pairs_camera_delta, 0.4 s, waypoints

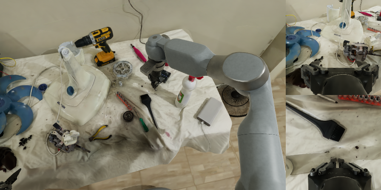R 61 -39 992, 0 50 86, -73 -59 34, 8. L -473 247 644, 13 -38 92, 99 15 -8, 102. Camera 846, 0 -51 -86

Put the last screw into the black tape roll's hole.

R: position x=-1 y=-2 z=-5 rotation rx=-0.1 ry=-0.1 rz=-0.1 grip=-7
